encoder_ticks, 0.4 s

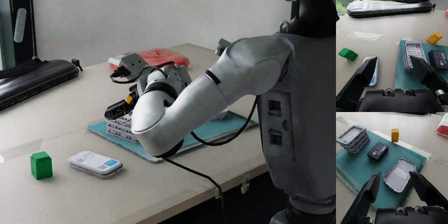R joints -28 -39 4 -24 43 71 10, 334 -103 70, 63 48 -61, 59 -81 -2, 63. L joints -27 56 -24 -33 -93 28 74, 321 172 99, 83 18 -52, 22 -98 3, 73. Camera -626 849 550, 71 -60 -37, -65 -76 0
1725,1607,2089,1776,2532,2854,2157,63,1738,2682,1776,1672,986,2362,2885,73

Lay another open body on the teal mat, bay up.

1725,1607,2089,1776,2532,2854,2157,63,1583,2558,1689,1798,971,2412,2952,73
